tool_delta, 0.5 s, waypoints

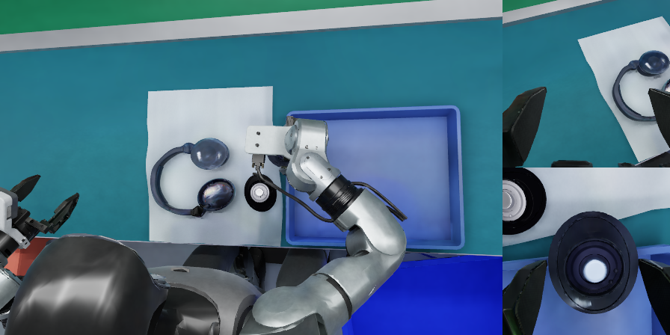R -87 777 104, -31 95 3, 13 1 99, 68. L -477 623 25, 33 60 73, 92 -3 -39, 82. Camera 850, -20 98 9, 98 20 0

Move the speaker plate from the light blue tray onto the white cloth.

R566503529498500506484 L500500500
